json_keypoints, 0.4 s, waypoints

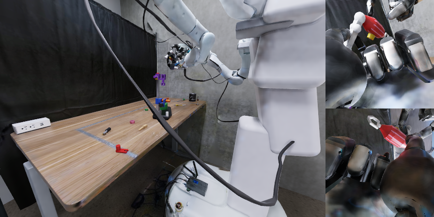R 440 -41 458, 18 85 -50, -88 -8 -46, 45, tips -26 -134 246, -25 -191 247, -5 -143 145, 21 -137 143, 37 -147 131. L 448 41 436, 64 -28 71, 34 -73 -59, 8, tips -38 157 226, -39 177 225, -20 155 132, 0 156 130, 15 166 116. Camera 20 779 294, 52 -82 -26, -84 -54 0
{"right": {"points": [418.6, -142.3, 517.7, 469.3, -38.0, 472.8, 411.5, -43.4, 442.6], "thumb": [-26.4, -133.7, 246.0], "index": [-24.6, -190.9, 246.5], "middle": [-5.1, -142.6, 144.7], "ring": [20.6, -137.5, 143.3], "little": [36.7, -147.4, 131.1]}, "left": {"points": [371.7, 75.5, 350.7, 453.2, 31.0, 428.0, 443.6, 51.7, 444.8], "thumb": [-38.4, 157.2, 225.9], "index": [-39.0, 176.7, 224.9], "middle": [-19.8, 154.7, 132.4], "ring": [0.2, 155.8, 130.3], "little": [14.7, 165.9, 115.8]}}

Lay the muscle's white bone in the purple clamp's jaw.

{"right": {"points": [425.5, -112.4, 499.0, 477.7, -7.6, 456.2, 417.8, -13.0, 424.1], "thumb": [-26.3, -134.1, 245.9], "index": [-24.4, -190.4, 246.4], "middle": [-5.0, -142.4, 144.9], "ring": [20.5, -137.6, 143.2], "little": [36.6, -147.5, 131.0]}, "left": {"points": [371.6, 75.4, 350.8, 451.7, 34.0, 430.5, 445.0, 48.7, 442.3], "thumb": [-38.5, 157.0, 226.0], "ring": [0.2, 155.7, 130.3]}}
